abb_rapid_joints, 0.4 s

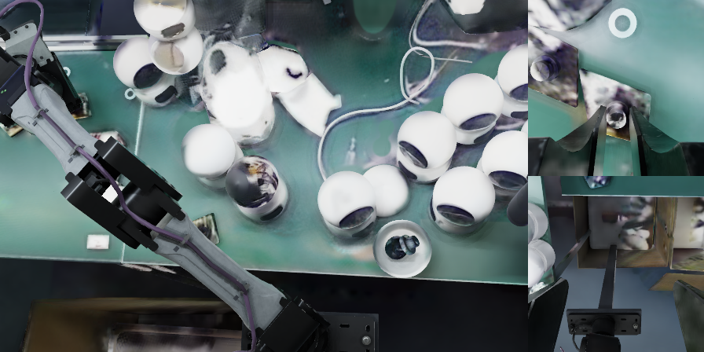R joints -12 86 110 -86 -6 -9, 279 -391 311, 49 -1 -87, -2 -100 0, 87. L joints 51 147 130 -44 13 23, 388 778 22, 48 22 -85, 41 -91 -1, 19. Camera -2 215 1060, 23 19 -95, 4 -98 -18
T_ROB_R: MoveAbsJ [-12.3,85.6,110.5,-86.3,-5.6,-9.4], vmax, fine, tool0;
T_ROB_R: g_MoveTo 87.0;
T_ROB_L: MoveAbsJ [50.9,146.9,129.9,-43.6,13.1,23.0], vmax, fine, tool0;
T_ROB_L: g_MoveTo 18.7;

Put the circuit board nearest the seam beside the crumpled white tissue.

T_ROB_L: MoveAbsJ [51.0,147.3,131.0,-44.6,13.5,22.9], vmax, fine, tool0;
T_ROB_L: g_MoveTo 0.0;
